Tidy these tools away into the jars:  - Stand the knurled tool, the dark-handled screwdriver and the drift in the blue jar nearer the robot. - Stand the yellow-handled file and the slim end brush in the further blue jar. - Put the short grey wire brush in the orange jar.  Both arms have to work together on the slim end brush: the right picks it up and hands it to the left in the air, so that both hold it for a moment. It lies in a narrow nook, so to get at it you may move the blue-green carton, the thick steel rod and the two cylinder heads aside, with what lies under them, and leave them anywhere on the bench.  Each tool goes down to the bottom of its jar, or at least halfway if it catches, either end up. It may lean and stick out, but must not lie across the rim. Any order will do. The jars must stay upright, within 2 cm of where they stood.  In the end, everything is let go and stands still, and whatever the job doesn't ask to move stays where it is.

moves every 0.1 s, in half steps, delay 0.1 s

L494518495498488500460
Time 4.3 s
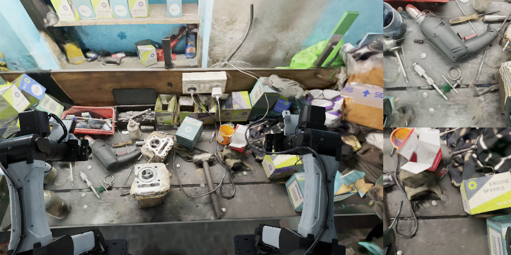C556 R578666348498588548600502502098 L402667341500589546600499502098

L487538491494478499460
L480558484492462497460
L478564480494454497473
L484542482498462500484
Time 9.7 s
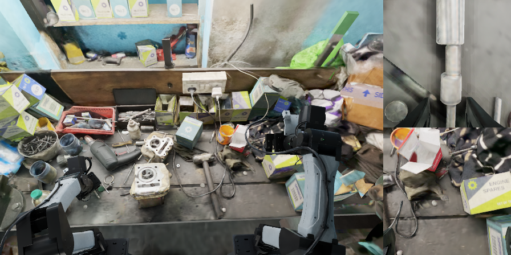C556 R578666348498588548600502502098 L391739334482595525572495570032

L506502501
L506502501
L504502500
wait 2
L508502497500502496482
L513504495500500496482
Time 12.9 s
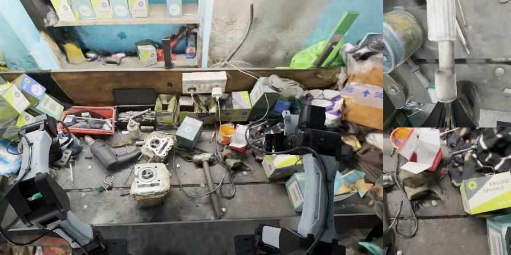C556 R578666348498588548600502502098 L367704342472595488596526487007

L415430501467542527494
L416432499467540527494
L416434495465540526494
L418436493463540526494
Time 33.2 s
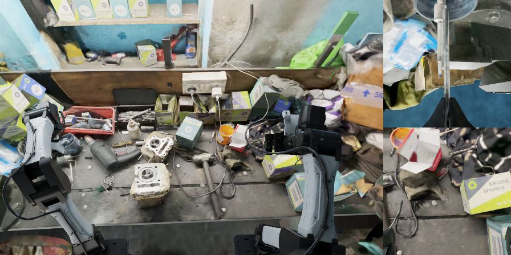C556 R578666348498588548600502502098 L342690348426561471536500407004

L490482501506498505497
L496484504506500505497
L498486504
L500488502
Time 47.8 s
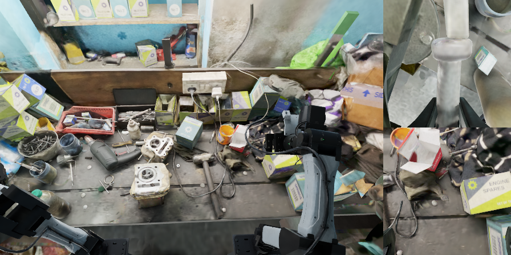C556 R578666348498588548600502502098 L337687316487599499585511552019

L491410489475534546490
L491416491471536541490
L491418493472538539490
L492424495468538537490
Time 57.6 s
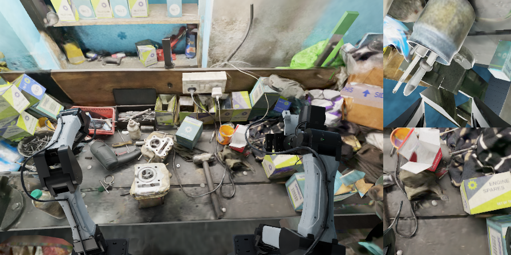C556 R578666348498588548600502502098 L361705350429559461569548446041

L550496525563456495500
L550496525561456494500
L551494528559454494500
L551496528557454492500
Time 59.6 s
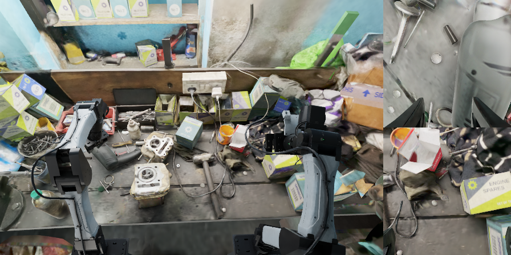C556 R578666348498588548600502502098 L393714368466593485558533575041

L548476525542446486500
L546482523540446486500
L546486523538446486500
L544486521536446486500
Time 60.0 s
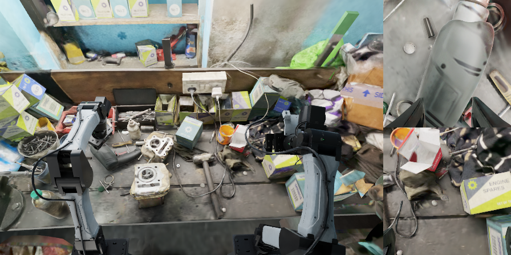C556 R578666348498588548600502502098 L400715374472596497536513592041

L542488523536446486500
L540490522536446486500
L538498524536444486500
L536504522532446485500
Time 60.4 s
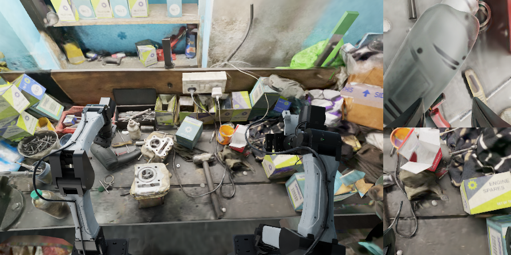C556 R578666348498588548600502502098 L405718379475597507512496599041

L527496513523458488500
L521498508519466488500
L517500510519472490500
L517502510515476490500
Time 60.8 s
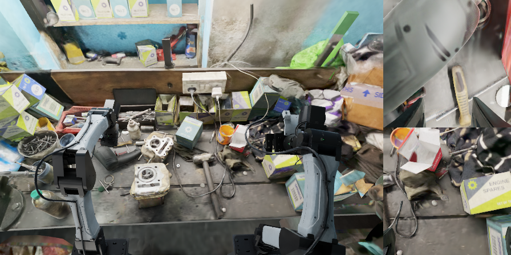C556 R578666348498588548600502502098 L408722382476596512493486599041

L517496508513480491500
L515492508513486493500
L513496507511490493500
L513494509511492493500
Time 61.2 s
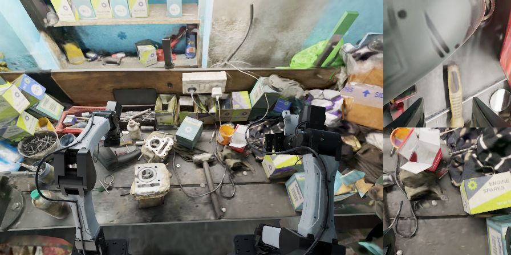C556 R578666348498588548600502502098 L409725383476596515484481597041

L513494511511492493500
L513496511511492493500
L511494507509494493500
L510492503507496495500
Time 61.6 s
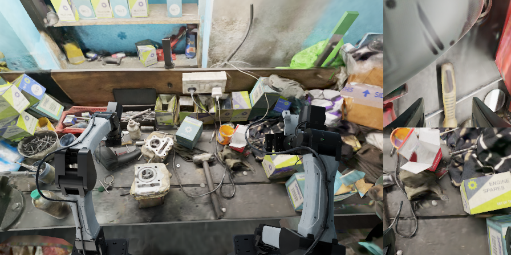C556 R578666348498588548600502502098 L410726385476595519481477595041

L510490501505498494500
L510488501505498494500
L510486501505498494500
L510486501505498494500
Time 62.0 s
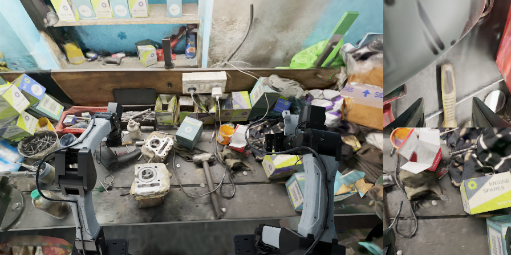C556 R578666348498588548600502502098 L410726385476595519480476595041

L510486501504498496500
L508486501
L504486500
L500488502
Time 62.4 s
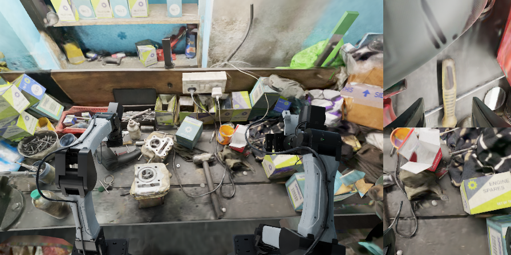C556 R578666348498588548600502502098 L411726385477595519479476595041

L498492502
L498498500
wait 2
L512512503498500500495
L526526505498502500495
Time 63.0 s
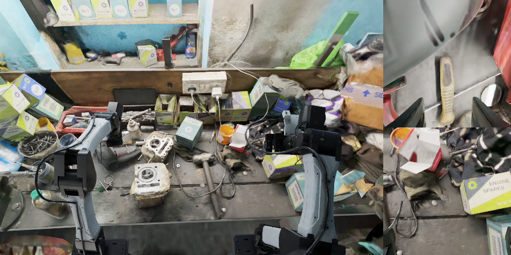C556 R578666348498588548600502502098 L411725385478595521479475594040

L523538510
L514550516
L499564508494500501500
L494572503492498501500
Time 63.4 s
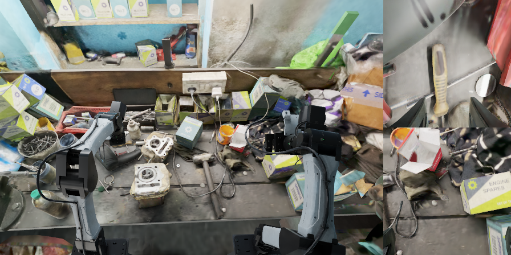C556 R578666348498588548600502502098 L415725388479594525480471593037

L490568497490498501500
L490562495488498501500
L490558495488500501500
L490558497490500501500
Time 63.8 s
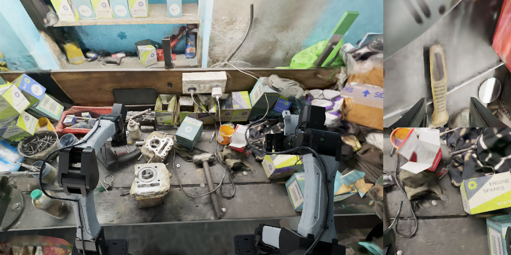C556 R578666348498588548600502502098 L415730389479594525480470593037

L490556495490500501500
L489558493490500503500
L486558495488500503500
L487554493488500503500
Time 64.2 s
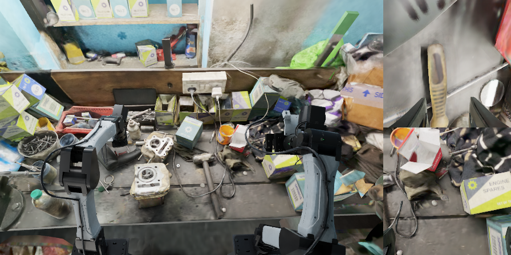C556 R578666348498588548600502502098 L415732390479594526480470593037

L487548493490500503500
L486540495490500501500
L487538493490500501500
L487538493490500503500
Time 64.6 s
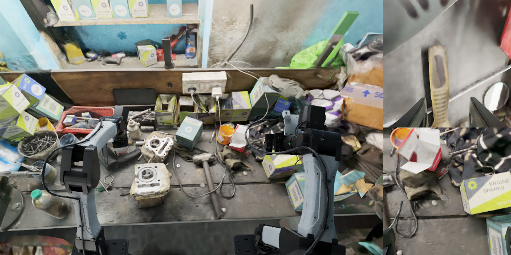C556 R578666348498588548600502502098 L415734390479594525480470593037

L487538493490500503500
L491532493492500501500
L492518495
L496506500
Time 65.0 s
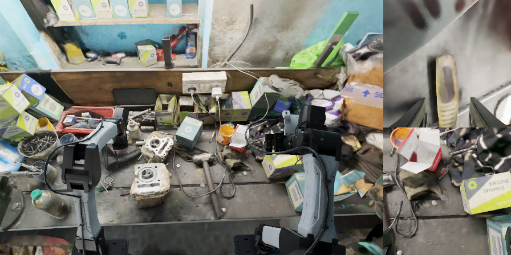C556 R578666348498588548600502502098 L414738389479595522479474594037

hold
hold
hold
hold
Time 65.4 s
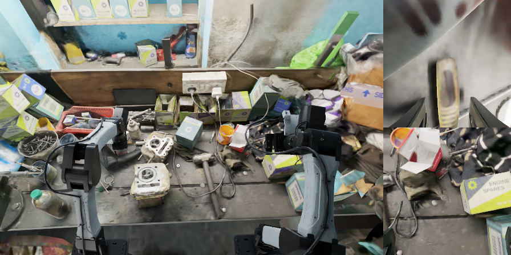C556 R578666348498588548600502502098 L413738389478595521480474594037

hold
L500504500500500500486
L500508500500500500486
L500506498498500500494
L500504498
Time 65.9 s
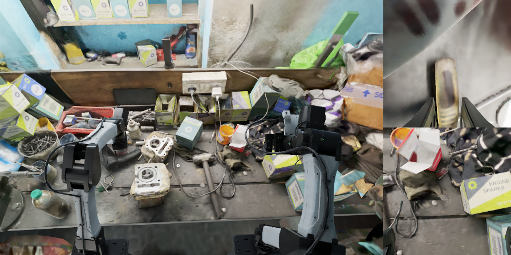C556 R578666348498588548600502502098 L413739390478595522480474594024

L500504498500500500476
L500504498500500500476
L500504496498500500483
L500504496498500502483
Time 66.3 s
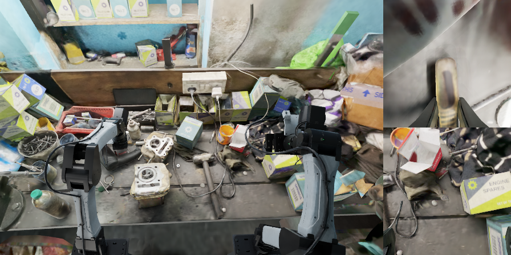C556 R578666348498588548600502502098 L413739390479595522480474594018

L500504496498500500483
L504468500504500496490
L507434507511500491490
L506406503515500490490
L502380500519498490490
L494356499523498496490
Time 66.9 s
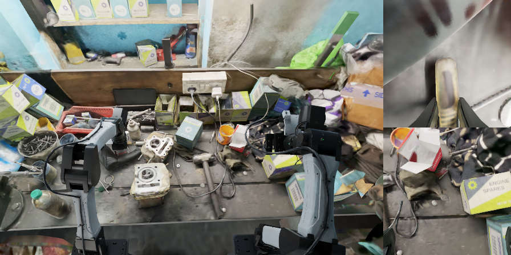C556 R578666348498588548600502502098 L414736388481596520479476595018

L486348495524496501490
L467340490523496510490
L447328490524496519490
L454358501524496519490
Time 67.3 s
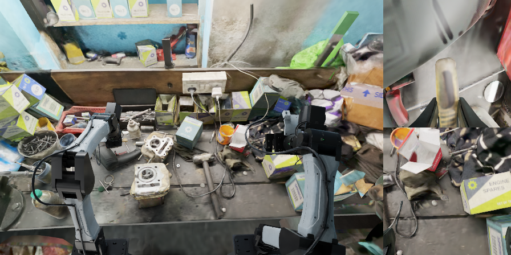C556 R578666348498588548600502502098 L411721383480596521478475594018

L440358500525498529490
L427358486518500538490
L408352478515500548490
L426372492518500538490
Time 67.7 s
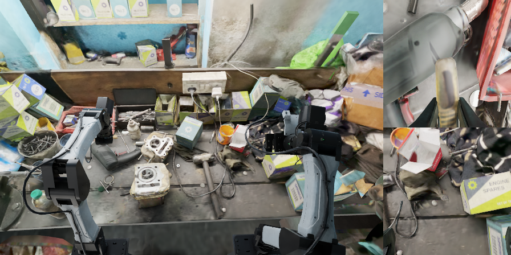C556 R578666348498588548600502502098 L402708380468592523481470594018

L423378488516500542490
L421390484509502545490
L412390479509502551490
L427396484509500543490
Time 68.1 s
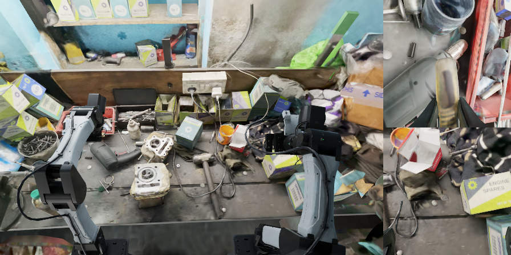C556 R578666348498588548600502502098 L391699378452584523488468594018

L426398480507500545490
L421402482505500549490
L435410485506500541490
L430410477501500544490
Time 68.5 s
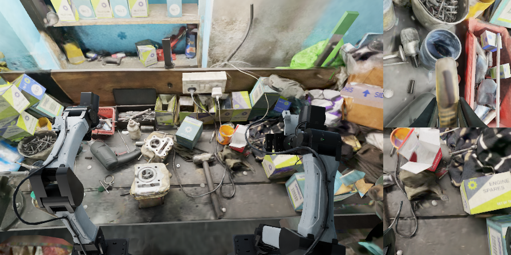C556 R578666348498588548600502502098 L381691376437574523496468595018

L424410478499500550490
L412412475494500556490
L408414472488498559490
L412424473480496558490
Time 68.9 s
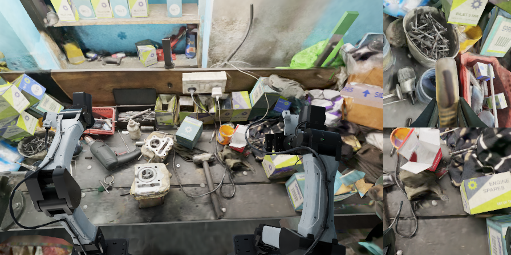C556 R578666348498588548600502502098 L371686377425562523503468595018

L416432473474496558490
L445442472479496542490
L453450473476494540490
L456448481482494538490
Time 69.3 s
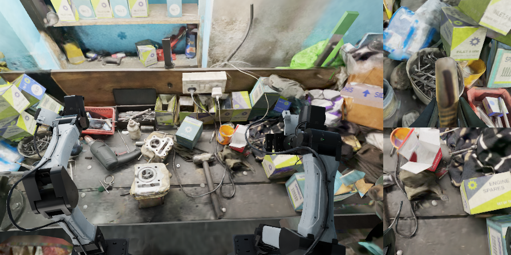C556 R578666348498588548600502502098 L357683376411542518510479597018

L456452481482494534490
L462462478481492530490
L469468485485492527490
L475472487488492523490
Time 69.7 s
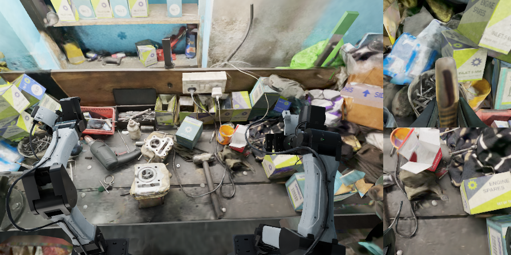C556 R578666348498588548600502502098 L351680377405528515511485598018

L479480488488492521490
L483486490488492515490
L486492495497492514490
L488488501510492515490
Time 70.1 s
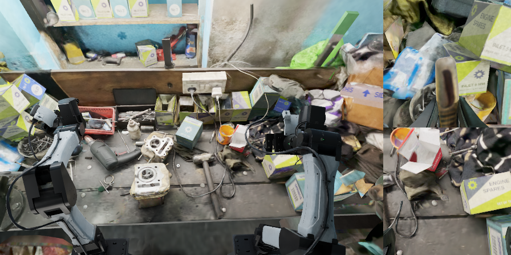C556 R578666348498588548600502502098 L348679377403520513511488599018

L490488501517494514490
L492492495505494509490
L497492492499494506490
L497486492500496504490
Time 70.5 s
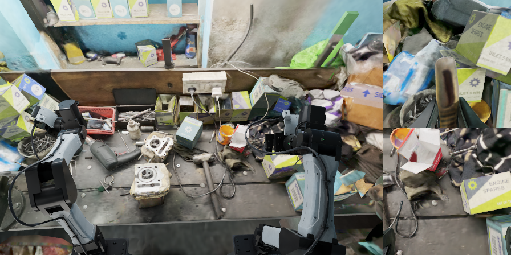C556 R578666348498588548600502502098 L346680379402513513510482598018

L499484492
L499484494
L499482494
L499484494
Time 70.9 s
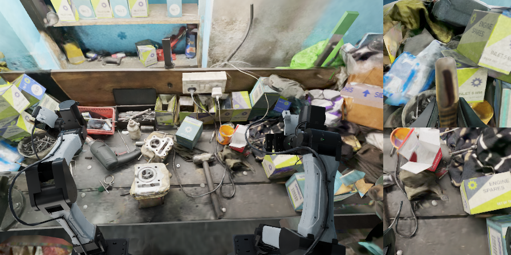C556 R578666348498588548600502502098 L346680378402513512510484598018

L498484496
L498486496
L500486498
L500486498
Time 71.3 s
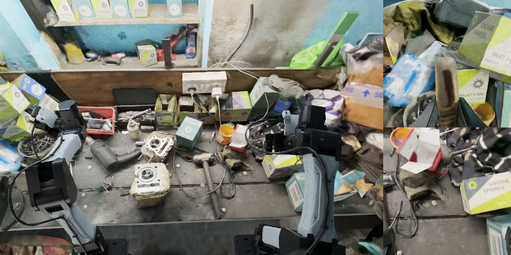C556 R578666348498588548600502502098 L346680378401512511509484598018

L502488498
L502488500
L500488498
L500488500
L502488500
L502490500
L500492500
L500494500
hold
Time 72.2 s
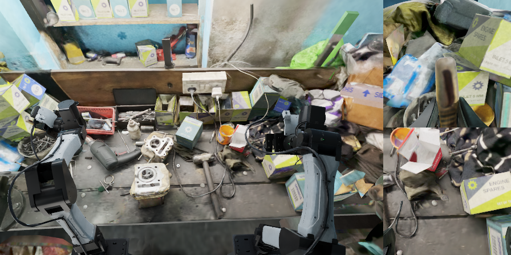C556 R578666348498588548600502502098 L346679378401512511509483598018

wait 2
L514498497
L529498491
L531526493496498502490
L530558497487496505490
L526596503481496504490
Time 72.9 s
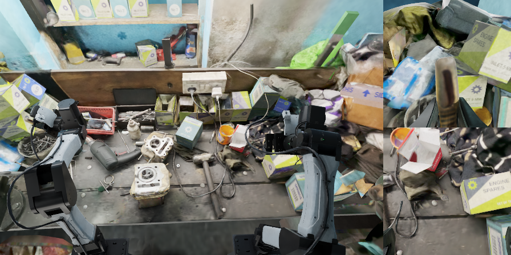C556 R578666348498588548600502502098 L348676376401510510508479597018

L520616504472496503490
L515612508468498499490
L517604508470498499490
L517590508478498500490
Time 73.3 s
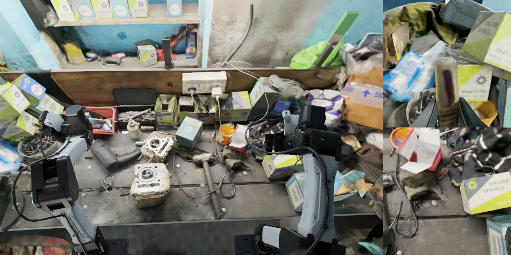C556 R578666348498588548600502502098 L349683377401507508506481598018

L517592508478500500490
L515586506476500499490
L514580503478502500490
L516574504480502498490
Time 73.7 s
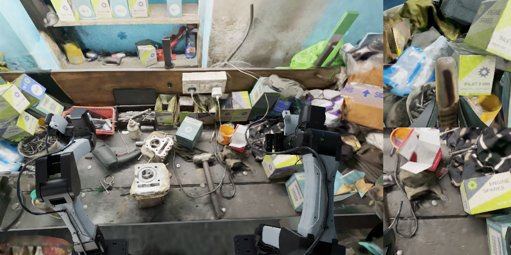C556 R578666348498588548600502502098 L350689378400506506505483598018

L516576504480502498490
L515576506480502498490
L515574506482502498490
L515574506482502498490
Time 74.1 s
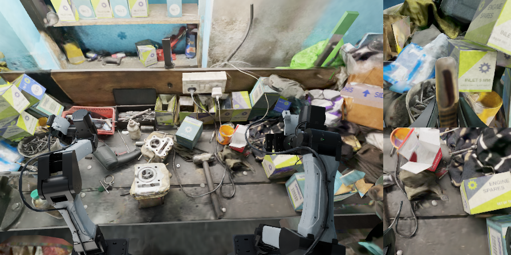C556 R578666348498588548600502502098 L351692378400506506505483598018

L515572506486502499490
L514566503484502498490
L514562501482502498490
L514558501482502498519
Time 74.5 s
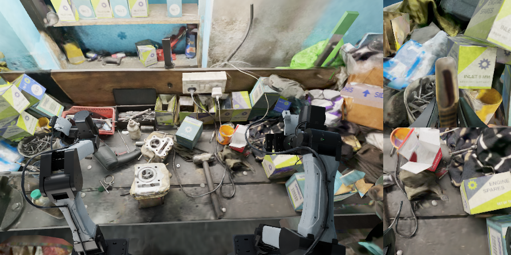C556 R578666348498588548600502502098 L351694379400505505504482598018

L512556501482502498519
L512558501482504498515
L512558501482504498500
L510550501484504498500
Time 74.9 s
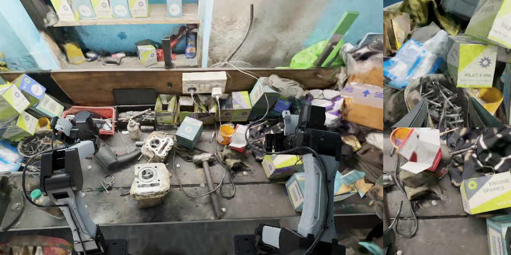C556 R578666348498588548600502502098 L351695379400505505504482598035

L506528501490502499500
L502508500
hold
hold
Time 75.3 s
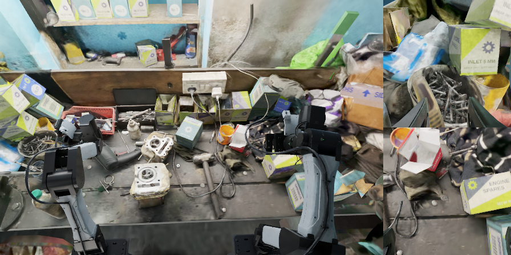C556 R578666348498588548600502502098 L353701379400506506505490599035

hold
L528488497510500499500
L555476492518498500500
L551472491522498500500
L551456497529508495500
L550450503528520487500
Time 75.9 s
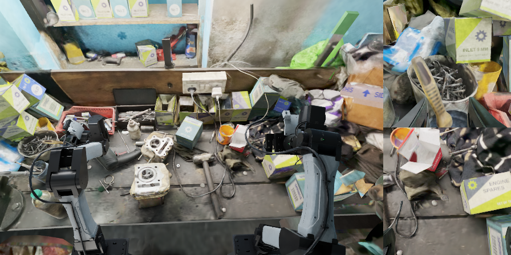C556 R578666348498588548600502502098 L361704379401508509508493599035

L556446506528532479500
L557448512529538471500
L555452512526540467508
L559454514524540464508
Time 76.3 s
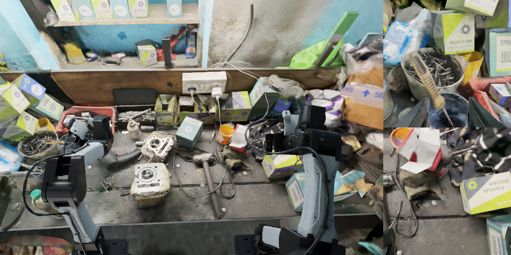C556 R578666348498588548600502502098 L369700379404517523522490597037

L565450517522540462505
L569446517520540462500
L571444518520538460500
L575438518521538458500
